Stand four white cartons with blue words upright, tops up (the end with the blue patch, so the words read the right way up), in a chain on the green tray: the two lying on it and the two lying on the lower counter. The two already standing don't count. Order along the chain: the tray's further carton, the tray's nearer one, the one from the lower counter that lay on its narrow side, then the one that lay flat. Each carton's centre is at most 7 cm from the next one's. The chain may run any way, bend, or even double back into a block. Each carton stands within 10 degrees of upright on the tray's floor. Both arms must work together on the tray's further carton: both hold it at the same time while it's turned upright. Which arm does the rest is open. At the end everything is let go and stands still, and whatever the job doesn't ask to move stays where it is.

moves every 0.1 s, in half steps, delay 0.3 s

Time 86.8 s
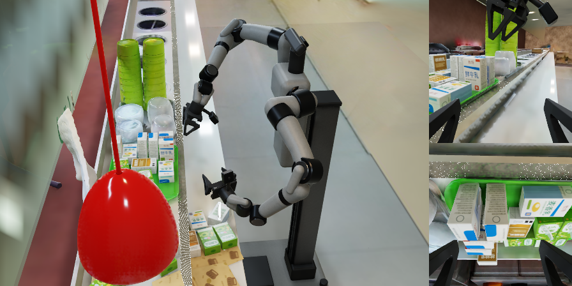C534 R466764653455589496510500401079e524685732 L494781607454474585588498548083e573738551

R518500506
R515502507
R515502507
R515502507
R515502507
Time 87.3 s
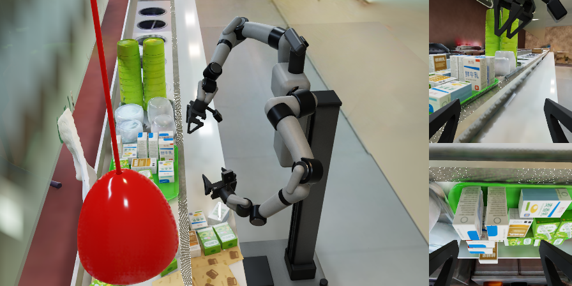C534 R469762654455589496510500400079e526683733 L494781607454474585588498548083e573738551

R512504505
R507504507
R505504507
R505506507
R506506505
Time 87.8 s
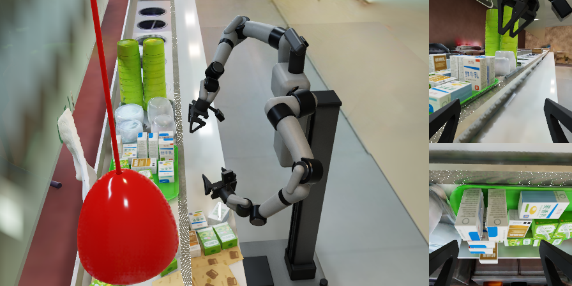C534 R471761654455589496510500400079e527682734 L494781607454474585588498548083e573738551

R506506505
R506506505
R506506505
R506506505
R506504505
R502502502
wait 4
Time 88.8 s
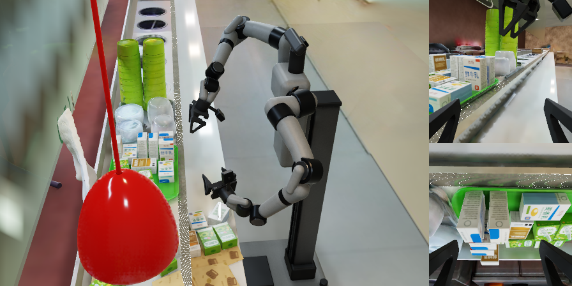C534 R472762655456590496509501400079e527682734 L494781607454474585588498548083e573738551

hold
hold
hold
hold
hold
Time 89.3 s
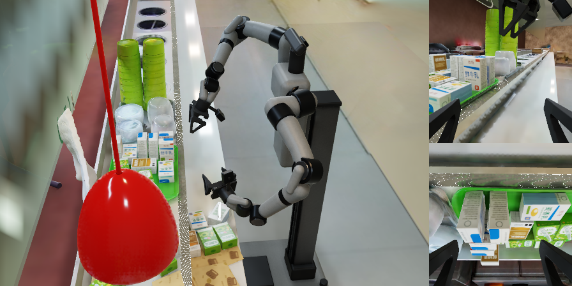C534 R472762655456590496509501400079e527682734 L494781607454474585588498548083e573738551

hold
hold
hold
hold
hold
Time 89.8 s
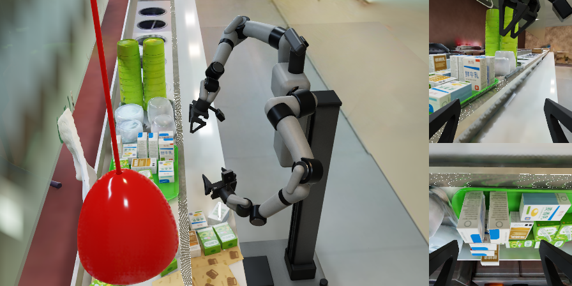C534 R472762655456590496509501400079e527682734 L494781607454474585588498548083e573738551

done
